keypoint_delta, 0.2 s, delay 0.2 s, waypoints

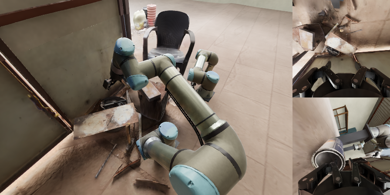R 629 1207 1214, -38 4 -92, -25 -97 6, 46. L -189 500 543, -36 89 28, -64 -2 -77, 88. Camera 919, 0 75 66, 100 0 0

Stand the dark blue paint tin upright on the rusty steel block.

R499499498489457503512545497
